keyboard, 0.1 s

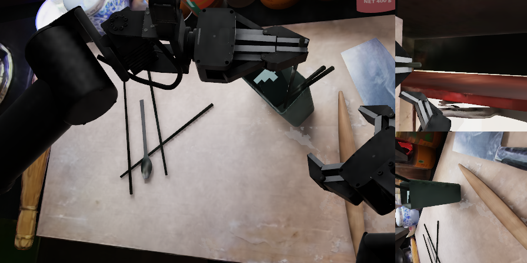R -25 561 140, -48 64 59, -77 1 -64, 81. L -65 483 238, 96 27 -11, -10 -3 -99, 6. Camera 735, -36 89 27, 93 37 0

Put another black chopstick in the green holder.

L> f1 x6
